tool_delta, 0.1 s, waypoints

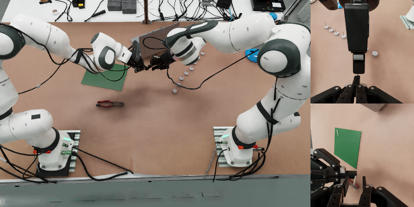R -6 897 635, -71 71 -2, 71 71 0, 32. L -39 913 639, 71 71 0, 1 -1 -100, 2. Camera 1076, 2 91 40, 100 -2 0

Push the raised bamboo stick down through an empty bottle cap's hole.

R498500496499500499500 L500500500500500500498
